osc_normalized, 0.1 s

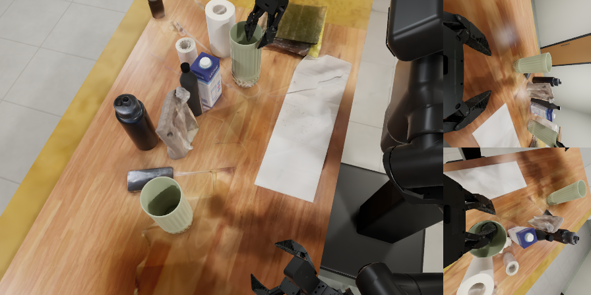R 459 -180 237, 24 41 -88, 86 -50 0, 43. L 264 442 154, 74 -30 -60, -38 -92 -2, 95. Camera 262 574 1062, 19 -40 -90, -95 -32 -6

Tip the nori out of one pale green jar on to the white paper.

[0.001, -0.001, -0.026, 0.000, 0.000, 0.000, 0.11, 0.000, 0.000, 0.000, 0.000, 0.000, 0.000, -1.00]
